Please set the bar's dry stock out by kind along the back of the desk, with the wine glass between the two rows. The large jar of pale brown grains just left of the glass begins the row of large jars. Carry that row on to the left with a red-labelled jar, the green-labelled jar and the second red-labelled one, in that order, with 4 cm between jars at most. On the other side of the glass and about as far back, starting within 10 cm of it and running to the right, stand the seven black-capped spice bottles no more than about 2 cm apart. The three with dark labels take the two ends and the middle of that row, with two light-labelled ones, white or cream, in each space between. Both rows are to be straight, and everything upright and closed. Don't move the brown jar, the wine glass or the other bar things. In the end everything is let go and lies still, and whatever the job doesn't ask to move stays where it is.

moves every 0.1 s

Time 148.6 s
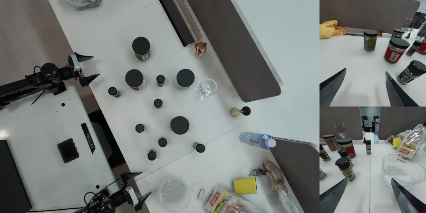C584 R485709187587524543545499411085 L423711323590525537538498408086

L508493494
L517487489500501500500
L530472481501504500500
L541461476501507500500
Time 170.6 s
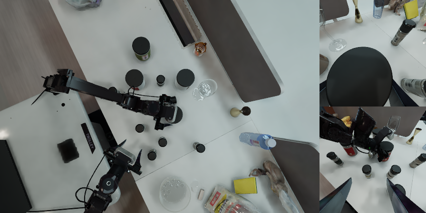C584 R472690231542551575587502450065 L518719262578560483478500402086

L500501500500500500460
L500502500500500500460
L500501500500500500460
L500501500500500500460
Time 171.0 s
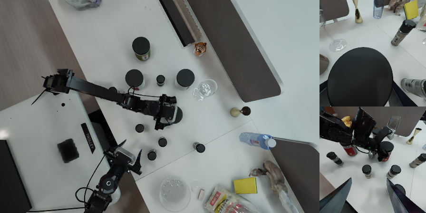C584 R472690231542551575587502450065 L518719262578560483478500402083

L500501500500500500460
L499489500
L499477501
L504457501
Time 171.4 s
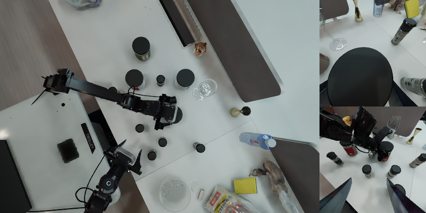C584 R472690231542551575587502450065 L517719262576562483478501402083

L510437501
L517425503499500495490
L517430506499500496490
L508449522
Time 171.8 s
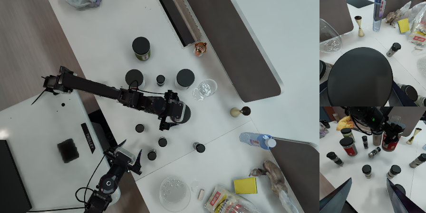C584 R472690231542551575587502450065 L523694263577561482478500402083

L500461537
L494467552
L492468559
L488471559500500497490
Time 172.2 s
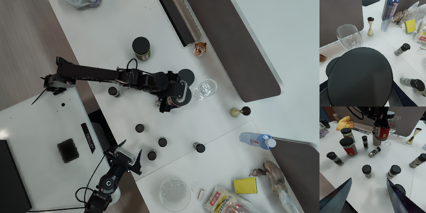C584 R472690231542551575587502450065 L522687283574565484480499402083

L486469556500501495490
L485473555499502495490
L485477555500502495490
L485482556500502495490
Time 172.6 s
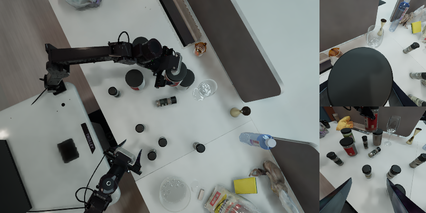C584 R472690231542551575587502450065 L517684307575564484481498402083

L486486556500502495490
L489494552500503495490
L492502548501503495490
L499516533501503495490
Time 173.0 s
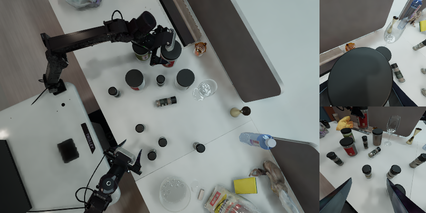C584 R472690231542551575587502450065 L512688329575564485482498402083

L506528520500503495490
L512540507500503495490
L516544499500503495490
L518534497501503494490
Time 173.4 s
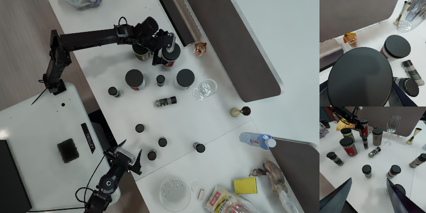C584 R472690231542551575587502450065 L514709333574565484481497402083

L519524496501502493490
L517511494501502493490
L516504494501501494490
L511499496501501495490
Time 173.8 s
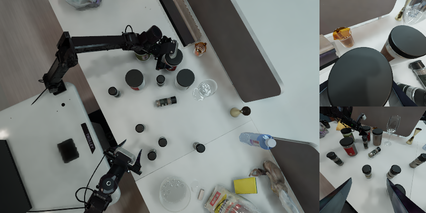C584 R472690231542551575587502450065 L519719331576563483479498402083

L508498498501500495490
L505497498500500497490
L503496499
L501496499
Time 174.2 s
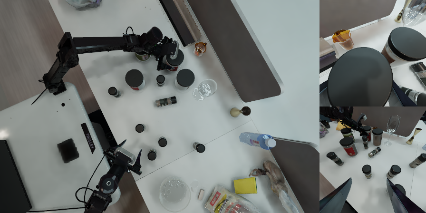C584 R472690231542551575587502450065 L520719331577561483479499402083

L501496499
L501497499
L501497499
L501497499
L501497499
L501497500
L501497500
L501498499
L501498499
L501498500
L501498500
L501498499
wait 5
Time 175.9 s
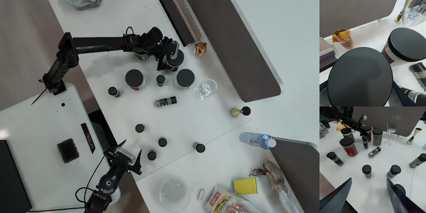C584 R472690231542551575587502450065 L520719331577561483479499402083

L500499501500500499514
L500499500500500499505
hold
L497503500
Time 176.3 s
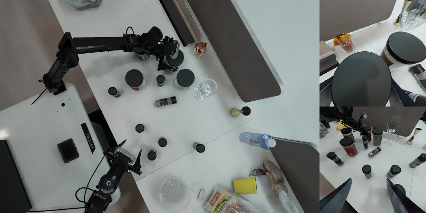C584 R472690231542551575587502450065 L521717331579559482478500402085

L496505501
L496505501
L487498503
L477489505
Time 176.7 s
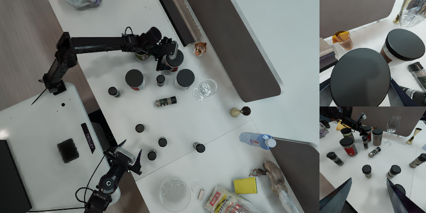C584 R472690231542551575587502450065 L519718330578560482479499402086

L464471508500498501500
L456458511500496500500
L448456511501491499500
L443460511501486500500
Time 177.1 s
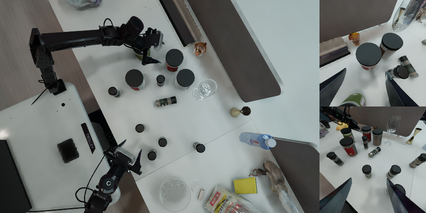C584 R472690231542551575587502450065 L500700334580560489487499401086

L438477514500482501500
L433489518500480501500
L434506518500481501500
L438514515500483500500
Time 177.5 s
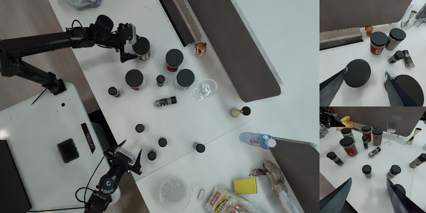C584 R472690231542551575587502450065 L474696339579560507510500400086

L452518511500487499500
L464518510501490499500
L486517508501494499500
L501517508501496500500
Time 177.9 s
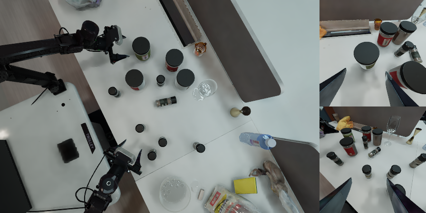C584 R472690231542551575587502450065 L463702342579560516520500402086

L506511506
L503507504
L501504502
L501504502
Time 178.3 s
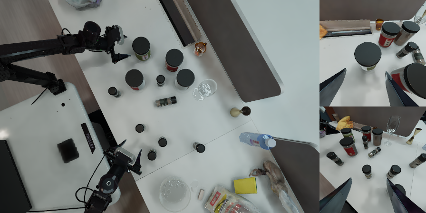C584 R472690231542551575587502450065 L464704343579559517522500402086

L500504502
L500503502
L500502501
hold
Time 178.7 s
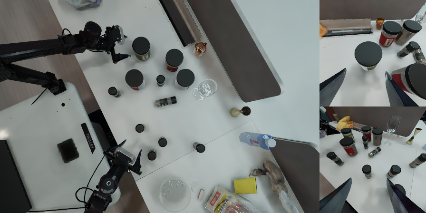C584 R472690231542551575587502450065 L464705344578560518522500402086

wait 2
L507510501
L514519502
L520524503
L523522505
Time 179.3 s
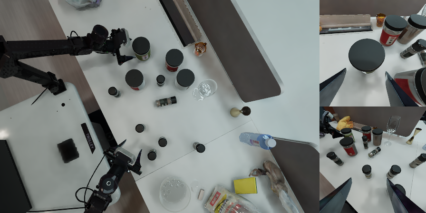C584 R472690231542551575587502450065 L469713344577561517522500402086

L526517506
L528513507
L524508506
L519506505
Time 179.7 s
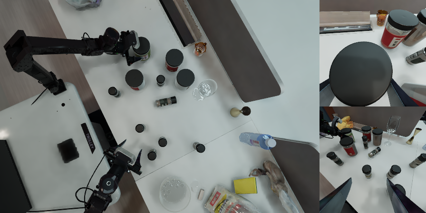C584 R472690231542551575587502450065 L478720346577561518522500402086

L511501503
L505498502
L502497501
L502497501
L501497501
L501498500
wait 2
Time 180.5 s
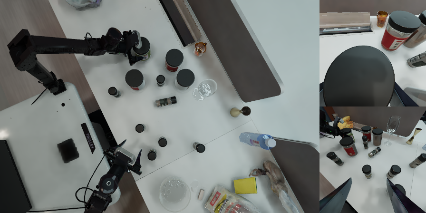C584 R472690231542551575587502450065 L479720347578560518522500403086

L500499500500500500460
L500499500500500500460
L500499500500500500460
L500499500500500500460
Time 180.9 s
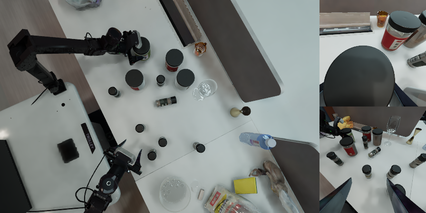C584 R472690231542551575587502450065 L479720347578560518522500403083

L500499500500500500460
L500489501
L500478501
L515474507
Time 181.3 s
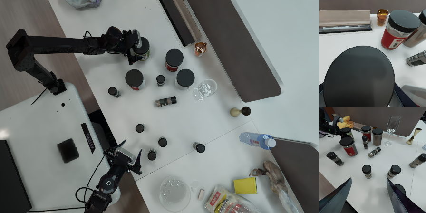C584 R472690231542551575587502450065 L479718347576563517522500403083

L532473515501501497490
L548480523501501496490
L554492524
L549500519
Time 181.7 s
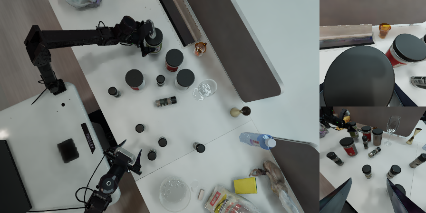C584 R472690231542551575587502450065 L497713355577562518523500403083

L542502514
L529506505
L518510499
L510508498
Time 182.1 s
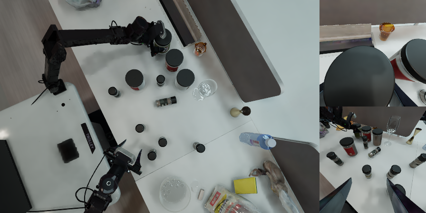C584 R472690231542551575587502450065 L506720357576563516522499402083

L508503500502500496490
L505499501502500497490
L503498501
L502498501
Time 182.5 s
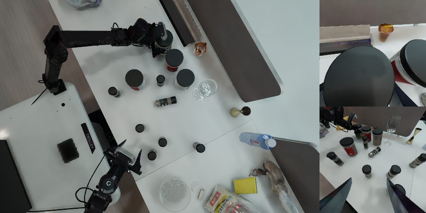C584 R472690231542551575587502450065 L507720356577562517522500402083

L502498501
L502498501
L502498501
L501498500
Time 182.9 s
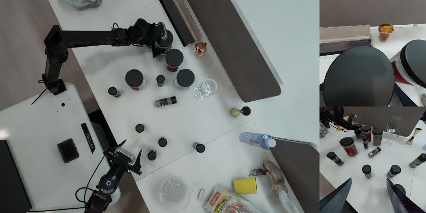C584 R472690231542551575587502450065 L508720356577561517522500402083

hold
hold
hold
L500499500500500499514
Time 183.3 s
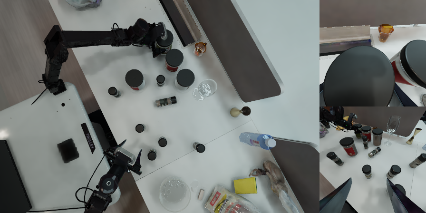C584 R472690231542551575587502450065 L508720356577561517522500402083

hold
hold
L498501499
L498503499
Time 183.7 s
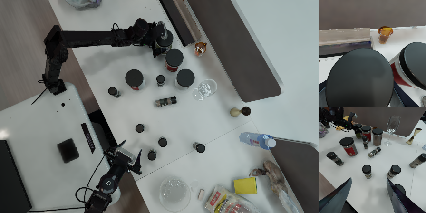C584 R472690231542551575587502450065 L508719356579559518522500402085

L498503499
L488495497
L478487495
L466470491500506500500
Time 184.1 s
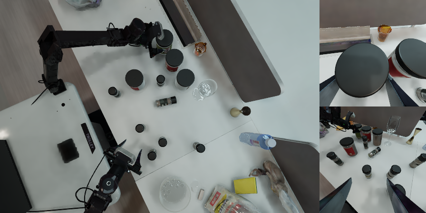C584 R472690231542551575587502450065 L502716355578560516521500402085

L458460489500511500500
L455459475500524501500
L456464461500534501500
L455480448500541502500
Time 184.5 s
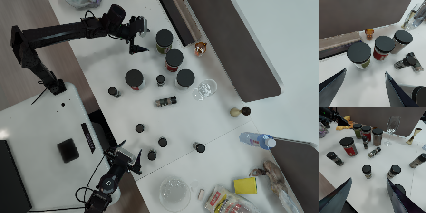C584 R472690231542551575587502450065 L486698345581559492491500400085

L453491445500544502500
L449505445499544502500
L446512446499543501500
L454515452499535500500
